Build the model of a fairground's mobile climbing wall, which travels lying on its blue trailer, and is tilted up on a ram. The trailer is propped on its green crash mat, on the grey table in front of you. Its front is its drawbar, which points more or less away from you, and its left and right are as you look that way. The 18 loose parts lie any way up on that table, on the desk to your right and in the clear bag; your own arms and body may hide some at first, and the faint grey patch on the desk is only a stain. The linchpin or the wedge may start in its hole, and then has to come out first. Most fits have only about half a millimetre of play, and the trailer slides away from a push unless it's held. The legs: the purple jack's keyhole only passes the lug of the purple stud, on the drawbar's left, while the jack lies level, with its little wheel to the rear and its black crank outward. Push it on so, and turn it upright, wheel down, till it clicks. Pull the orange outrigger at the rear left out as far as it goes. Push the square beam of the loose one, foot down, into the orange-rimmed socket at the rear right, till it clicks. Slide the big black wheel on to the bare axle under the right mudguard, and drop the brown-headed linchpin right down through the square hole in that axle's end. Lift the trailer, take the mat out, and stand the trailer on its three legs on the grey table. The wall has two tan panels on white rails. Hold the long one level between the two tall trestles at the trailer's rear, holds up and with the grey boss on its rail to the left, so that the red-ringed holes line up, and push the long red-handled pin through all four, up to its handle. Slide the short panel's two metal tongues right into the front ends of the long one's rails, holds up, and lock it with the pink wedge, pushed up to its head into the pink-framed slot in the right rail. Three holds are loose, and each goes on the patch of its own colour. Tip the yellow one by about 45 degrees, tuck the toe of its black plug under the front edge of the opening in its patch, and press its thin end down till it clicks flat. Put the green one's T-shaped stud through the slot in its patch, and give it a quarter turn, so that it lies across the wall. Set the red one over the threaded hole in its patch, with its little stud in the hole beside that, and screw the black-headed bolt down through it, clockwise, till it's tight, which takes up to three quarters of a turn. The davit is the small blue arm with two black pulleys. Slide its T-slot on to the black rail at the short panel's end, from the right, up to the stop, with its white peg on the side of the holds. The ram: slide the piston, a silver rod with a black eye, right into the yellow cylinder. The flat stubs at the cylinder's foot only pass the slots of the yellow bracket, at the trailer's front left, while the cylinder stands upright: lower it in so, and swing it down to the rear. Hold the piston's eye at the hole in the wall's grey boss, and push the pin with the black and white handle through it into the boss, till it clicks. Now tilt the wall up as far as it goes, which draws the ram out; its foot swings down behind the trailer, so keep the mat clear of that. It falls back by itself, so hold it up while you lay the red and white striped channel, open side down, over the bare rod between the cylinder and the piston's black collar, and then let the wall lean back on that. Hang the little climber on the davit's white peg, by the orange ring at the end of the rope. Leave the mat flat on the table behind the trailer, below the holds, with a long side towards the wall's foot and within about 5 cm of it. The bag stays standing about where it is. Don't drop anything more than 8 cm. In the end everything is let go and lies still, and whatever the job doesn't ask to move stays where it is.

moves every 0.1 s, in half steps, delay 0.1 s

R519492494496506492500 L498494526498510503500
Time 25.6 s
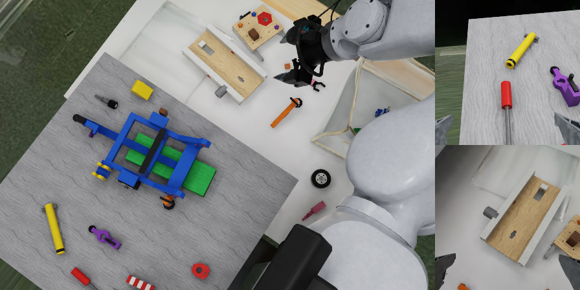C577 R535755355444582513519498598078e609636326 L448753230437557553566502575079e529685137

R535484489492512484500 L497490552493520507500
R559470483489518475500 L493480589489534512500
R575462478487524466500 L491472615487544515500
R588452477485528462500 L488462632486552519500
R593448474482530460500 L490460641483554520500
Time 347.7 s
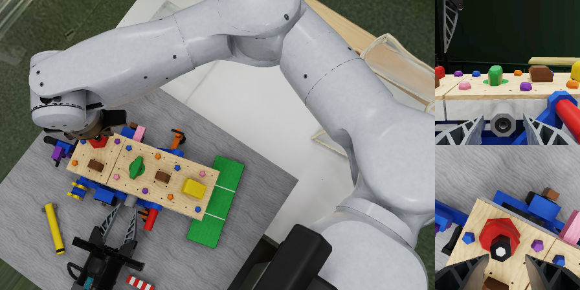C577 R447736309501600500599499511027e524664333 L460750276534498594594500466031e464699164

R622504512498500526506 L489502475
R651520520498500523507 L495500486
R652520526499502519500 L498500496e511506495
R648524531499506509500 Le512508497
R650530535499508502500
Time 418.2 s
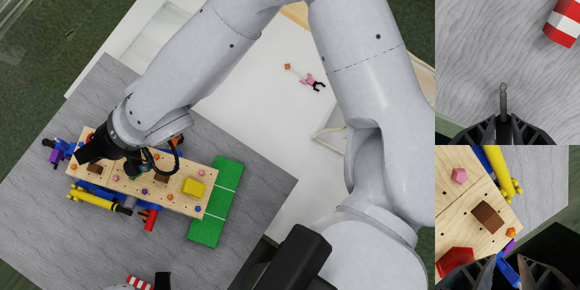C577 R447735299441578480441441445011e533630338 L487763228527596497496504600012e435638199

R580496543473460500500 L493440513471450496490
R578500546476462500492 L492444521469442495490
R576506545476464500495e556532521 L491446523469440495490
R566536535478468499500e525552516 L489446522469438495490
R557566531481474499500 L488446521469438495490
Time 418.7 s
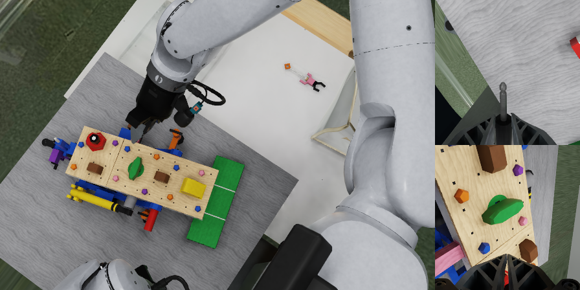C577 R466736307456569442464428441000e547634343 L486748230538591484448535578012e436630193

R546568518485480497500 L484448518470438493490
R533560512491486496500 L481450516473438493490
R516532502496492499500 L473454513477438491490
R504512498 L470454511481436489490
L465456507484434488490
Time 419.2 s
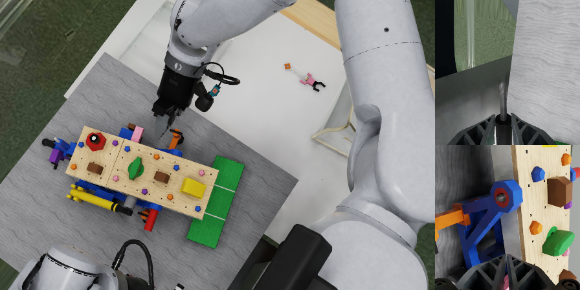C577 R474747310464564433469424443000e545644344 L482736233553584487422554532012e437629183

L459458505485434489490e521478436
L454460502488434489490e529474437
L448462497490434490490
L453466500491432489490
L458470504491432489490
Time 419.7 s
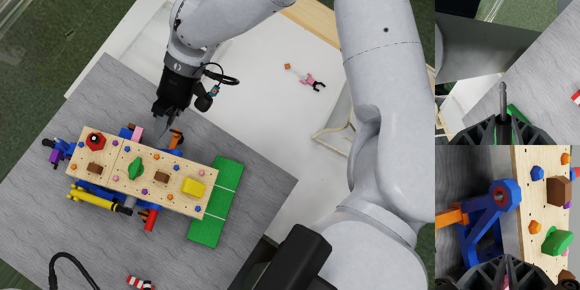C577 R473747309464564433469423443000e544644344 L473725234563577512427564476012e443625166

L464478509490432490490e535468461
L471482513489434492490e532446486
L475492511485436494490
L482498519485434494490
L489506522484434495490
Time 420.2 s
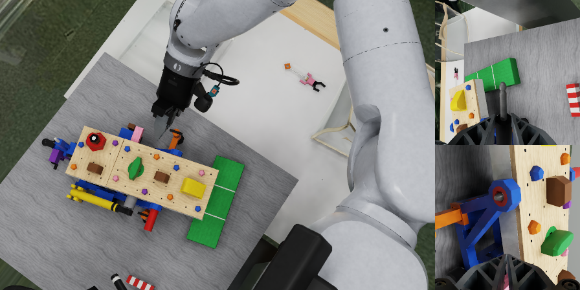C577 R473747309464564433469423443000e544644344 L464720239550574546469564430012e451617158

L495512524482438494490
L503516527480438493490e502460538
L504520528479438495490e495470541
L507528525476440495490
L507530527475442497490
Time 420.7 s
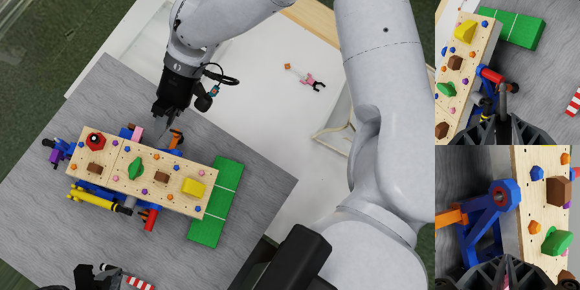C577 R473747309464564433469423443000e544644344 L461725248520581555521551417012e452610167

L508534526472446497490
L508538526470450498490
L507542525467454498490
L504544528466454500490
L500548527462456502490
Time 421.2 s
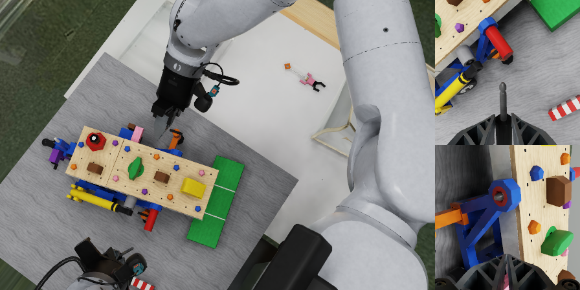C577 R473747309464564433469423443000e544644344 L459733253498593536560530426012e444614182

L500552527460458501490
L496554529460458501490
L494556528458456500490
L496552526462460502490
L496548526466464503490e527538616
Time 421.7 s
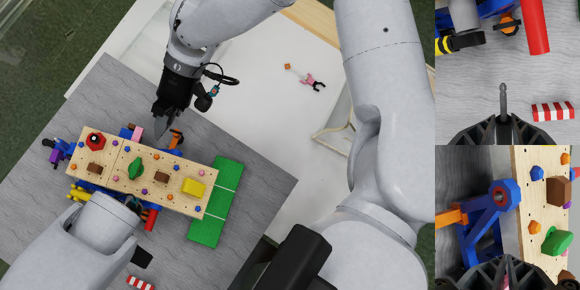C577 R473747309464564433469423443000e544644344 L457746257490599495587506452012e440626211

L498538520473474500490e536520597
L489526515479482502490
L495514504489490502490
L502508501e508500516
L502502497e507494507
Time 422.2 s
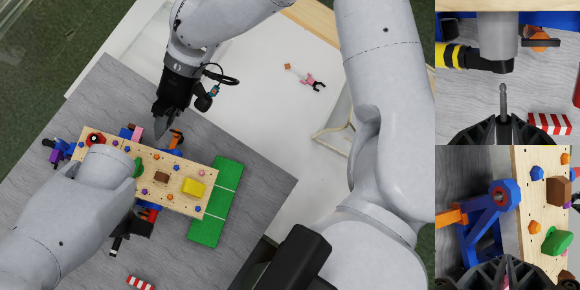C577 R473747309464564433469423443000e544644344 L456753261493597476595499469012e444632228

hold
hold
hold
hold
hold
hold
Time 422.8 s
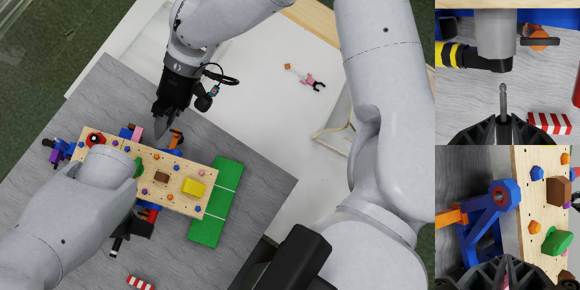C577 R473747309464564433469423443000e544644344 L456753261492597475595499468012e445632229

hold
R500504497
R497506493
R497506493
R497504493
R497504493
R497504493
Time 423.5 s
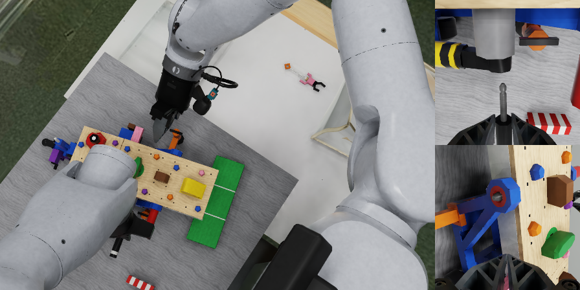C577 R473748308463564433470423444000e543645344 L456753261492597475595499468012e445632229

R500506493
R499506494
R499504494
R499504494
R499504494499500502500
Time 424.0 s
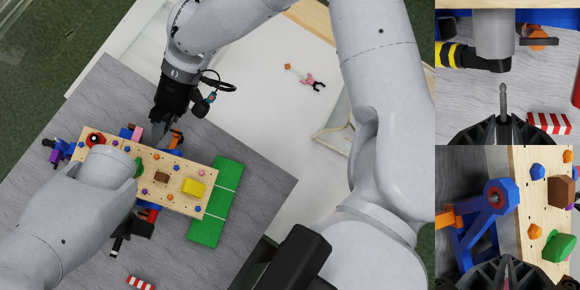C577 R472749307463564433470423444000e542645344 L456753261492597475595499468012e445632229

R499504494
R501504496
R498504496
R499504494
R499504494
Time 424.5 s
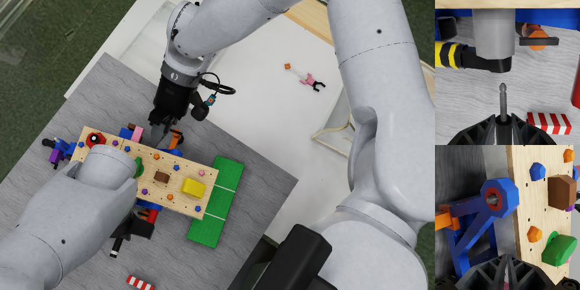C577 R471749306463563432470423444000e542646344 L456753261492597475595499468012e445632229

R499504494
R501502496
R501500496
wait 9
L499500504497502500490
L497500510496502502490
